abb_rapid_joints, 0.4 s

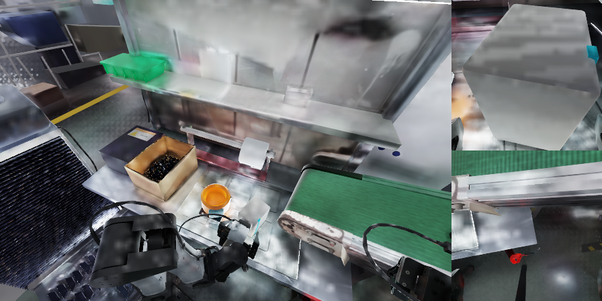R joints -12 78 98 -83 -6 -11, 281 -270 311, 46 1 -89, 1 -100 -1, 98. L joints -45 89 12 49 -44 -21, 296 104 71, 93 5 -35, 6 -100 1, 98. Camera 26 11 731, 61 39 -69, 55 -84 1
T_ROB_R: MoveAbsJ [-11.8,77.8,97.7,-82.9,-6.1,-10.6], vmax, fine, tool0;
T_ROB_R: g_MoveTo 98.2;
T_ROB_L: MoveAbsJ [-44.6,89.4,12.0,48.6,-43.7,-21.3], vmax, fine, tool0;
T_ROB_L: g_MoveTo 98.2;

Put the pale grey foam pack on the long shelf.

T_ROB_L: MoveAbsJ [-41.1,101.5,13.1,65.2,-39.4,-16.2], vmax, fine, tool0;
